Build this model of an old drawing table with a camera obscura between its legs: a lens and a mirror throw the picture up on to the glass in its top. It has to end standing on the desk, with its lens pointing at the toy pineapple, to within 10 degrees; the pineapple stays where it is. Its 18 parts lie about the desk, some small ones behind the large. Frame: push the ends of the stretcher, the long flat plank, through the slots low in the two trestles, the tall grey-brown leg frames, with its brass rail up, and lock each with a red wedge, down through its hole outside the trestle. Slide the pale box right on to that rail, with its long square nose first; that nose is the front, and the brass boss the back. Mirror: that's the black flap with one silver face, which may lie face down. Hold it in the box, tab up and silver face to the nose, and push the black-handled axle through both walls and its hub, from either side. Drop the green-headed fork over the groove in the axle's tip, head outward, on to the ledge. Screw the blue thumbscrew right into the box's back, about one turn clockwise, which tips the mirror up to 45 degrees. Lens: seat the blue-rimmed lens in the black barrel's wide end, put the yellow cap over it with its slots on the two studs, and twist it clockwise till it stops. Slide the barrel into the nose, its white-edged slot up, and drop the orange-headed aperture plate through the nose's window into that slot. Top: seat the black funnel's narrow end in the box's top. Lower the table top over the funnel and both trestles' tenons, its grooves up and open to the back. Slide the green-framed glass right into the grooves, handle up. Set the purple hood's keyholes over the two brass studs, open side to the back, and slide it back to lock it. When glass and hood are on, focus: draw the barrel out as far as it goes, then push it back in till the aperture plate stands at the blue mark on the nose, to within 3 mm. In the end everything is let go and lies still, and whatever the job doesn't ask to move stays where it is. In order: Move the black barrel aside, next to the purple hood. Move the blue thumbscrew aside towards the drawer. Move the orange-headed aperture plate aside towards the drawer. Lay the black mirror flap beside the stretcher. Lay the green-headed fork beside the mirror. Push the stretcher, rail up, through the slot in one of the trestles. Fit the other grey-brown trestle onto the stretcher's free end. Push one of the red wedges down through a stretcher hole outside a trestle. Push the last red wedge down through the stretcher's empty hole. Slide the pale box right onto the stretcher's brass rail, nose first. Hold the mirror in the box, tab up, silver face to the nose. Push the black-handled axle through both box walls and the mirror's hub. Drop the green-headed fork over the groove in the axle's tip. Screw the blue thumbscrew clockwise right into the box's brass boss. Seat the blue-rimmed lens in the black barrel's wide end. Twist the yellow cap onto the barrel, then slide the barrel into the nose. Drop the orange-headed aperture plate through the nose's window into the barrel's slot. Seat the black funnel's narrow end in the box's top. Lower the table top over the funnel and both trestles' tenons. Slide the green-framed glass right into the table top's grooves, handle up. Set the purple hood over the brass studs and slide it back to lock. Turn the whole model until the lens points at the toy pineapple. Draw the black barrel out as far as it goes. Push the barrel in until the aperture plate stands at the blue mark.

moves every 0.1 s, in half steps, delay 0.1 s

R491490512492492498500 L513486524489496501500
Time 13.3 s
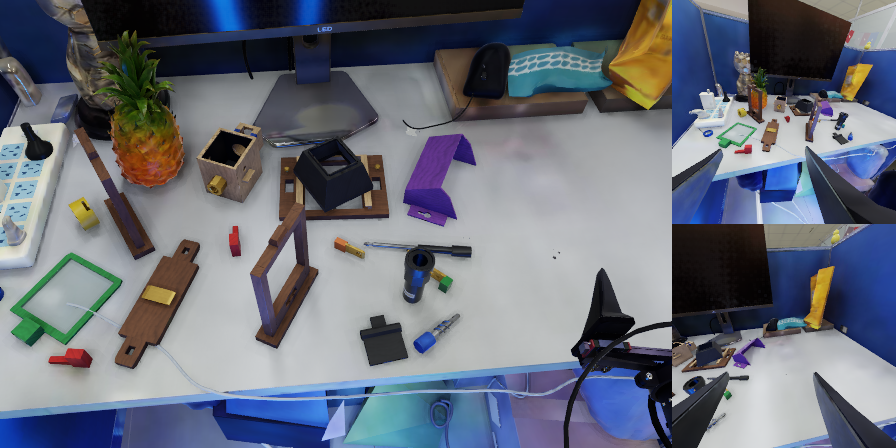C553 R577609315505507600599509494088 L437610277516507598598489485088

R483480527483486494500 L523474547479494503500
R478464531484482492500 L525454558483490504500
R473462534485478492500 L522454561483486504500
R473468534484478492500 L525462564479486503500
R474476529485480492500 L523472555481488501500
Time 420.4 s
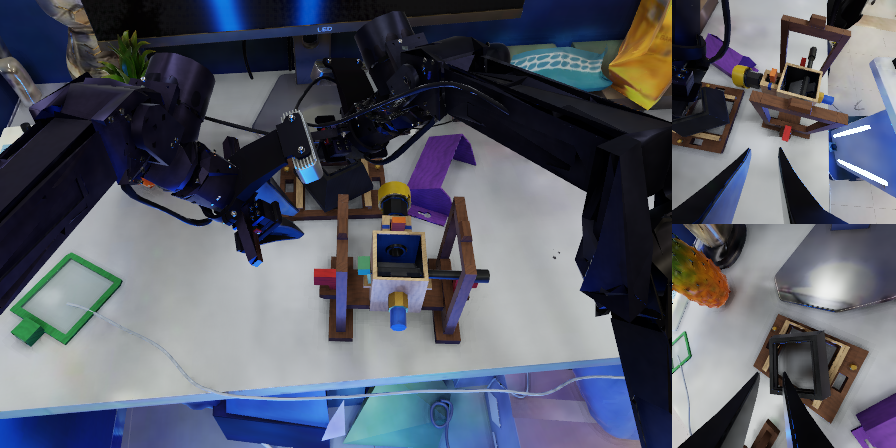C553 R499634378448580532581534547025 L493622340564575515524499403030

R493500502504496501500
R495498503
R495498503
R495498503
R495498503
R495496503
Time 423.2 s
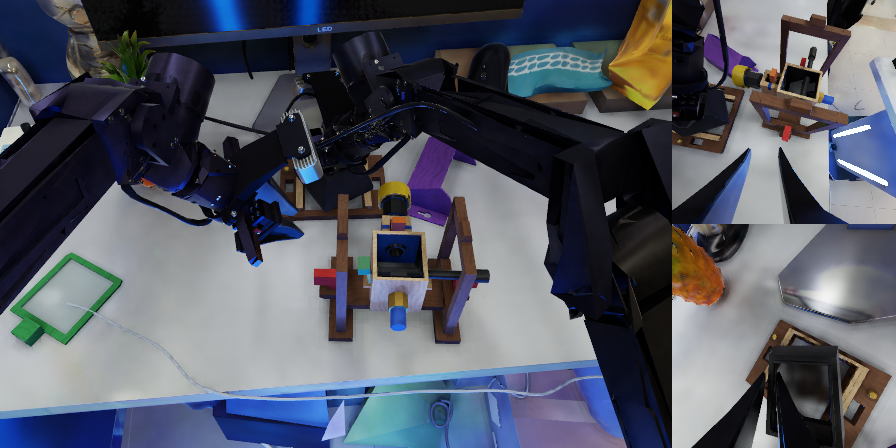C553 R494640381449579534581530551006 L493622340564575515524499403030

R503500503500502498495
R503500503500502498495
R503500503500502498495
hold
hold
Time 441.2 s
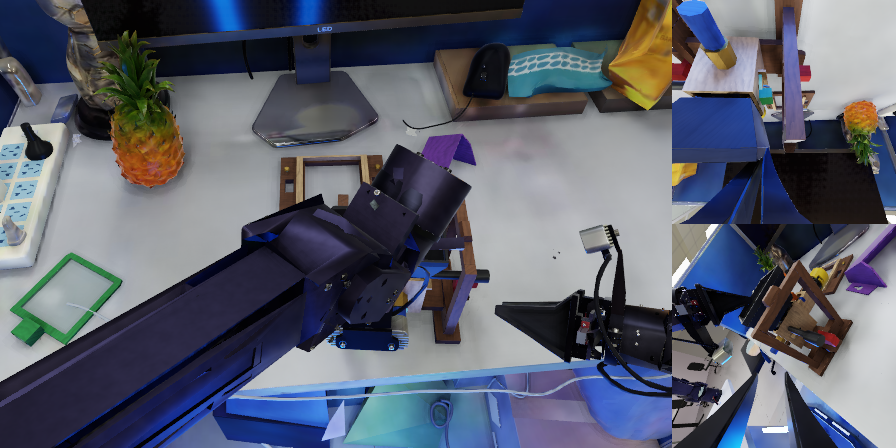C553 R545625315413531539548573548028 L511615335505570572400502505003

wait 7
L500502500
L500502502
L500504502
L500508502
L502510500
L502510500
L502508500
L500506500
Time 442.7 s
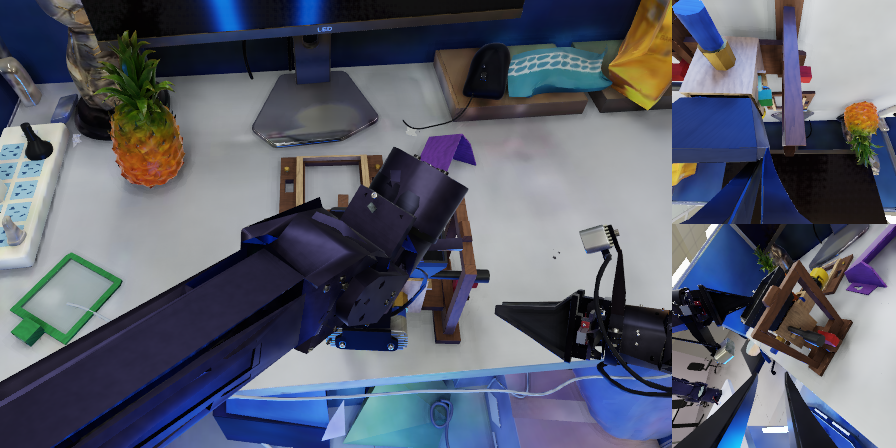C553 R545625315413531539548573548028 L511616335505569572400502505003

L500506500
L500506498
L500504498
L500504500
L500504498
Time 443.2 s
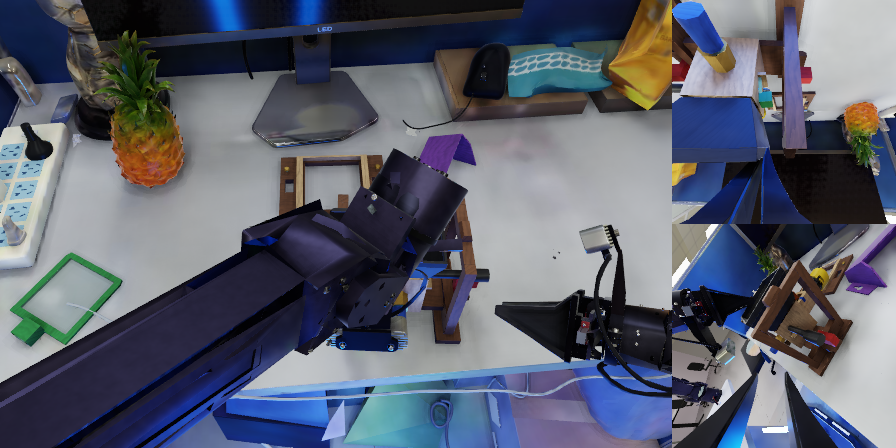C553 R545625315413531539548573548028 L511616335505570572400502505004

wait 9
L500500500500500500514
L500500500500500500511
L500500502500500500508
hold
hold
hold
L497480479
L494460457499498498500
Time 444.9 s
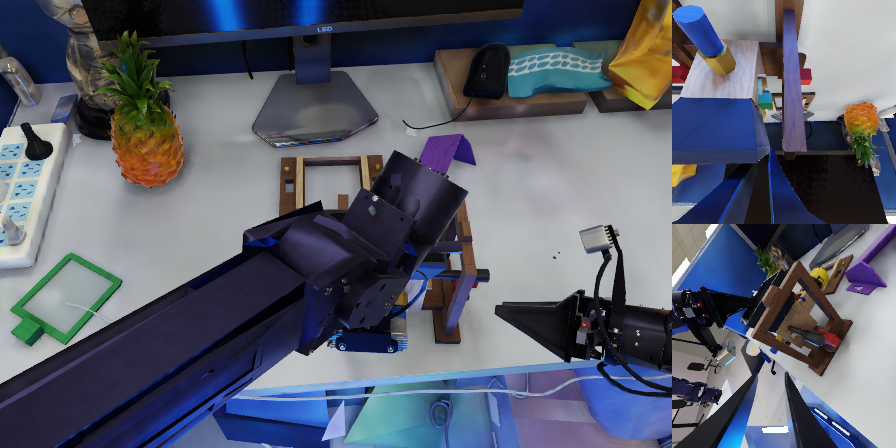C553 R545625315413531539548573548028 L511615333505570571400502505013

L493462461
L481474479497488489519
L462496488492476483519
L451500492487470476523
L448500493487468472514
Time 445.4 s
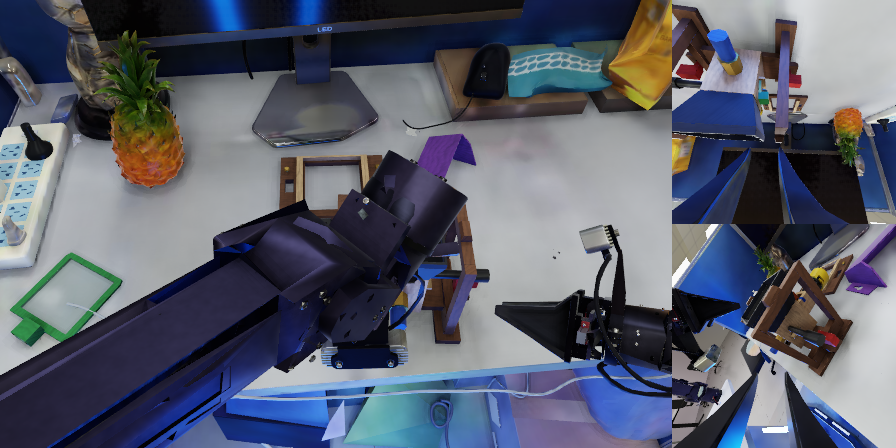C553 R545625315413531539548573548028 L506612328503572569401510494036

L446504494487466470508
L446508493487466470500
L446508493487466470500
L444508492487466470500
R494472507492502490500 L448508493490470475500
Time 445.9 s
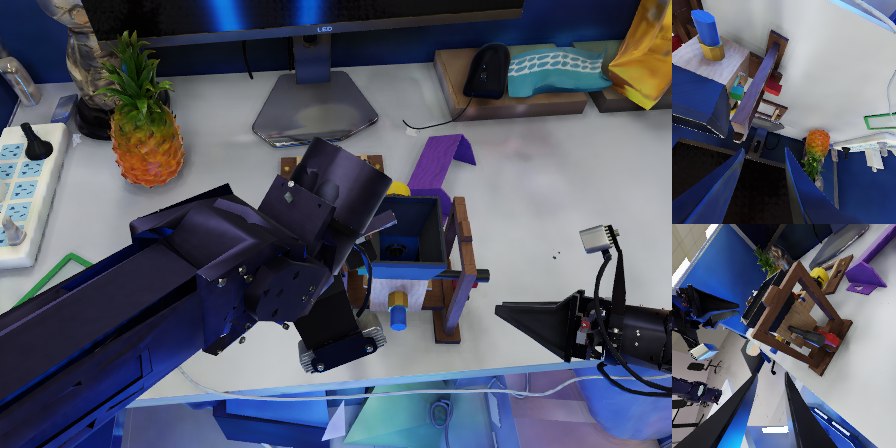C553 R545625315413531539548573548028 L493614327502578562410529467043

R488444514486504480500 L454508493491474477500
R488434515483506477500 L462506495493478480500
R479452519479510478500 L462504496493476478500
R470460529477512476500 L459506498493476478500
R468462537484510475500 L462506496495476480500
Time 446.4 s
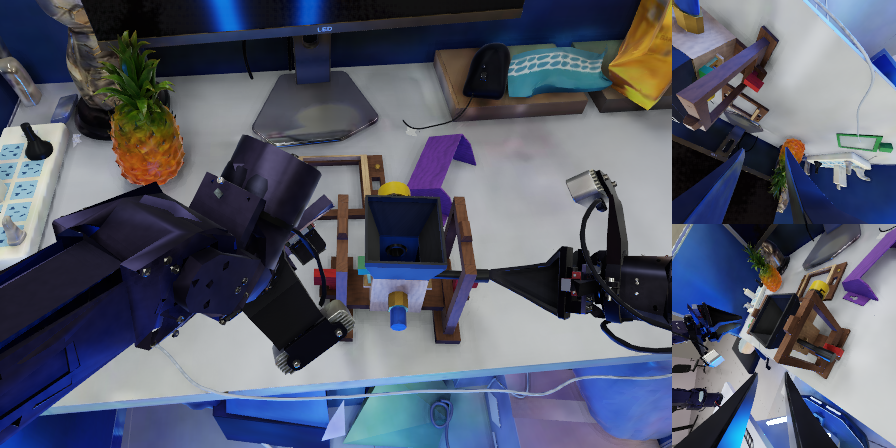C553 R540610321423551538563567538028 L482617325502582557425539447043

R466472545486512476500 L464506497495478480500
R459482549487512476500 L464506497495478480500
R455484555489512477500 L459506498495478480500
R474490537494510484500 L476504498498484485500
R472496536496510484500 L478504497496484484500
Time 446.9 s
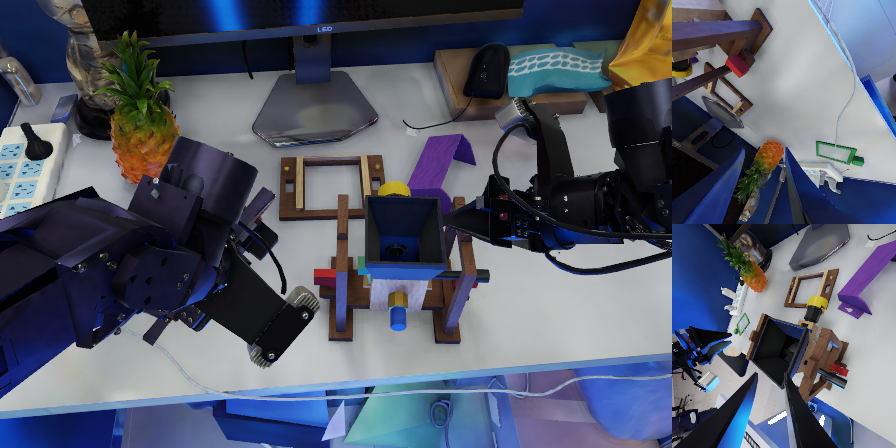C553 R530606331435565538576559529028 L473619325503584554439544435043

R461500546494510482500 L472506497496482483500
R450498559497510481500 L460508496494478482500
R471498540498508485500 L474504497497486487500
R472504538500508485500 L476504498498486485500
R461508546500510484500 L470506496496482483500
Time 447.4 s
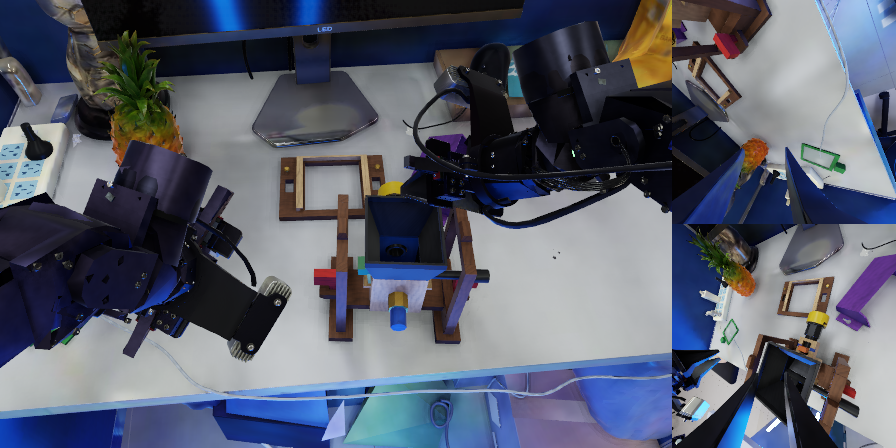C553 R521607342446574539584549524028 L466622324505586551452547426043

R450512558501510482500 L462508496495476480500
R472504538501508488500 L476504498497484487500
R474508539503508488500 L478504498498486485500
R463512546504510484500 L470508496496482483500
R453522556502510482500 L462510496495478480500
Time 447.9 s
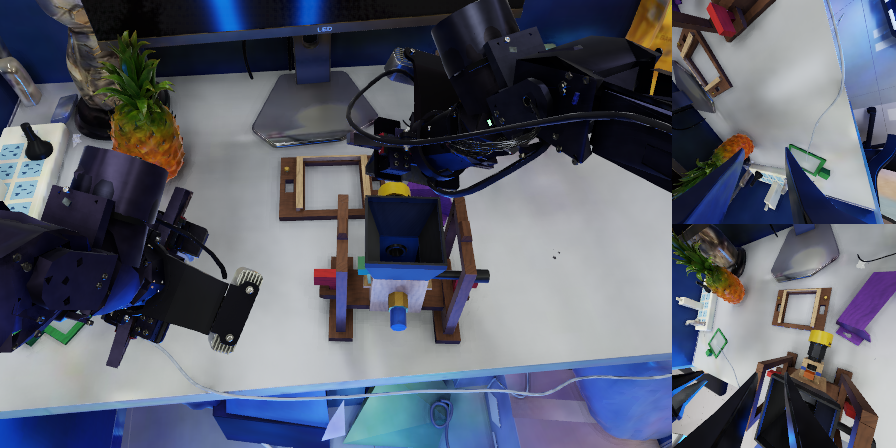C553 R512611351455579542589540520028 L459624323507587549467548419043

R471512534501508488500 L476504498497484487500
R475514535503508488500 L478504498498486485500
R468518545506510485500 L472508497496482483500
R456532553509510482500 L462512496495478480500
R475522533505508487500 L476506498497484487500
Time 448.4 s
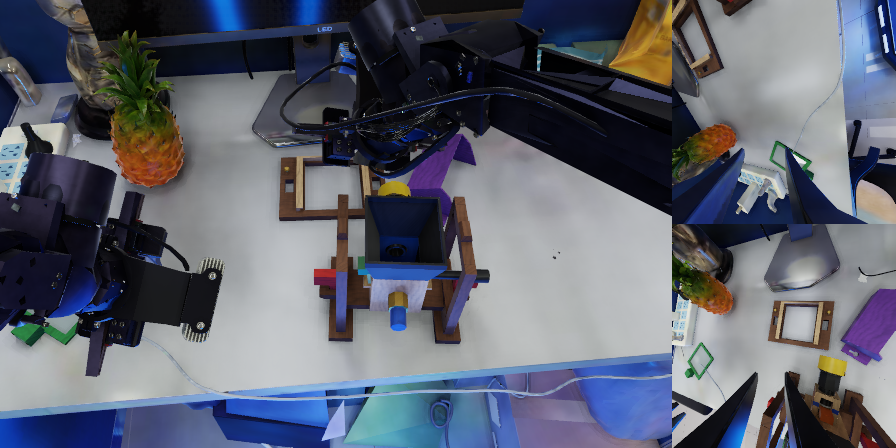C553 R502618362468583545595528516028 L450627323508588547486547413043

R477520533507510487500 L480506497500486485500
R471524542510510486500 L474508497498482483500
R463540548511512482500 L462510496497478481500
R477528527507508487500 L476504498497484487500
R483528527509510488500 L480506497498486485500
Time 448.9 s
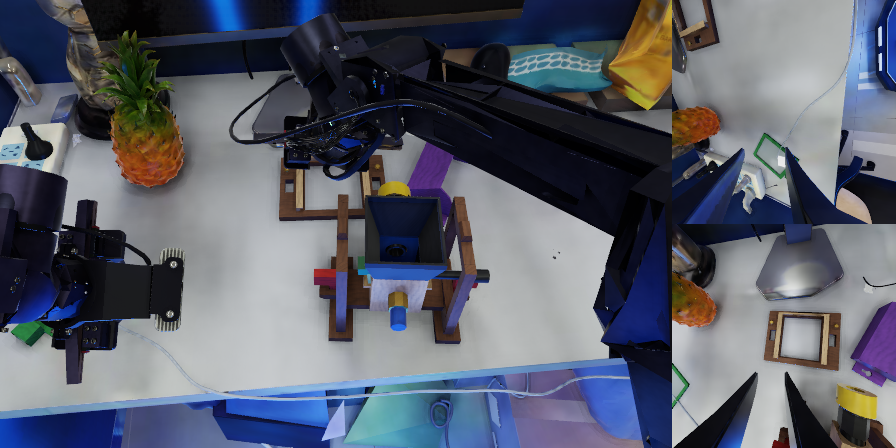C553 R495627369478584549598518512028 L443629322510588546501546411043

R480534536514510487500 L476508496496482483500
R475552541517512484500 L464512495497478481500
R481532524511508488500 L478506498497484487500
R488530522515510489500 L480506499498486485500
R490538522519512488500 L474508497498482483500
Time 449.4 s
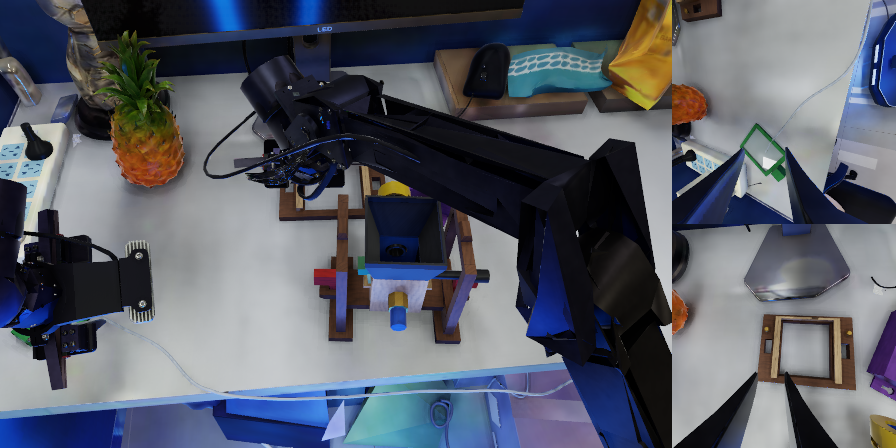C553 R491637374489582556599508508028 L438631321513588545516543411043

R490562524520512485500 L464514497497478481500
R493542513515508489500 L478510498497484487500
R499506510511506497500 L476514498496482483500
R501482513508504500500 L464520497494474476500
R501482511506504500500 L448526495493466471500
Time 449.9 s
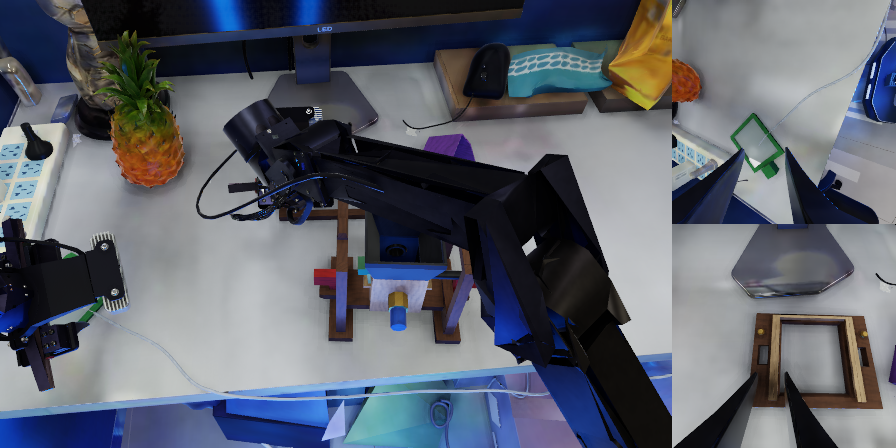C553 R489646376497578562600501504028 L427635321515588545540536415043

R502484507504504499500 L450524495493466471500
R505490505 L458524495493466469500
R503494503 L458524495495466470500
R501494502 L460524496495466470500
L462522496495468472500
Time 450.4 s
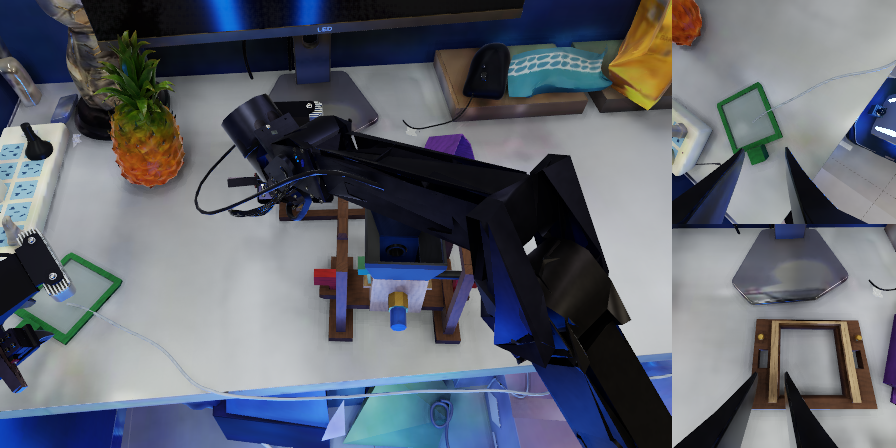C553 R490645377498577564600500503028 L415641319520587545567521429043

L480514499497478479500
L484512500497482481500
L484510500499482479500
L480512499497480481500
L487506501500486485500
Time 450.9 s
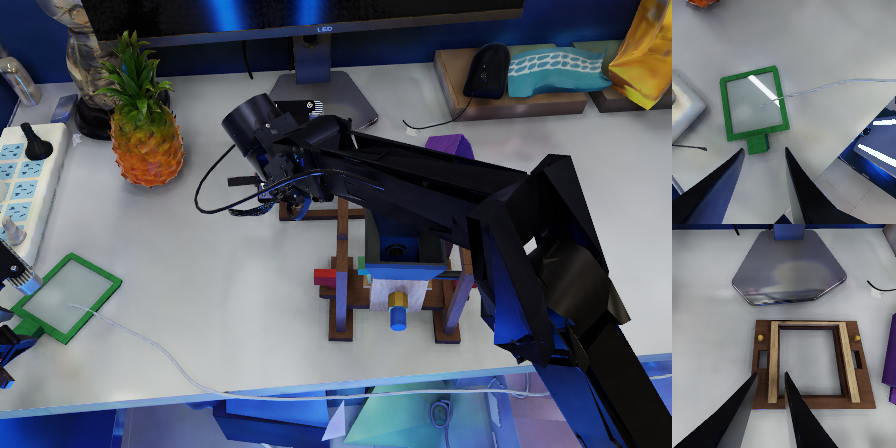C553 R490645377498577564600500502028 L409644319523586546580510441043

L494506500499488487500
L494504500501488488500
L490506499500488485500
L492508498500488485500
L492506500500488485500
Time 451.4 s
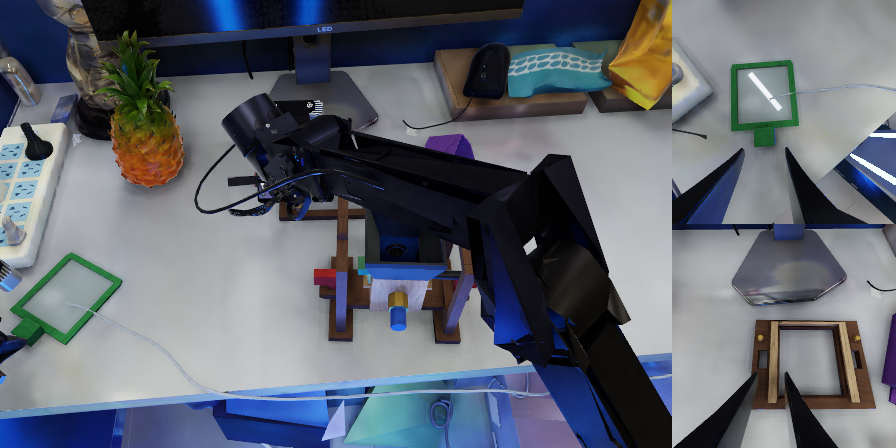C553 R490645377498577564600500502028 L407646319525584547585505448043

L496504501499490487500
L500504500500496492500
hold
L504496501
L504498501
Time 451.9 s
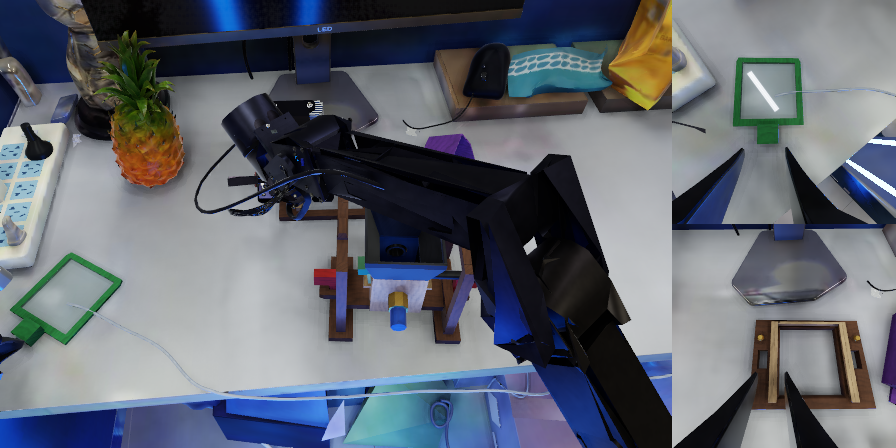C553 R490645377498577564600500502028 L406647319526584548587501451043

L504498501
hold
hold
hold
hold
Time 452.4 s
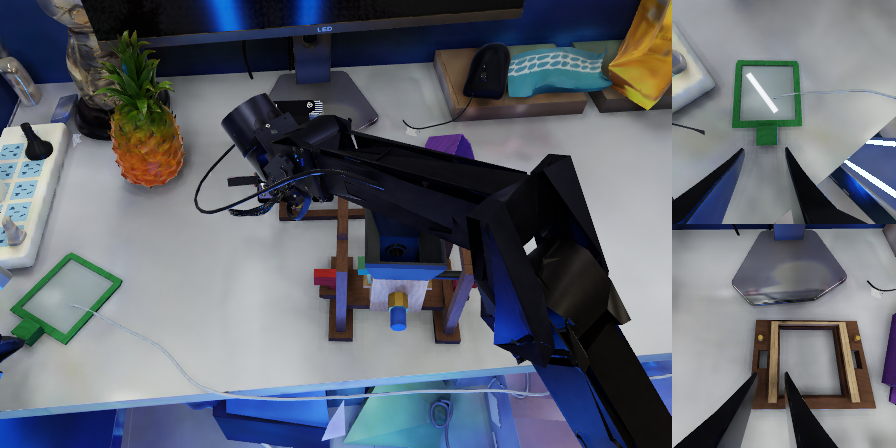C553 R490645377498577564600500502028 L406646319527583549587501451043

R500510508 L503510505
R498518514 L508520510
R502524517 L509524513
R502524515 L510520511
R500518515 L506516510
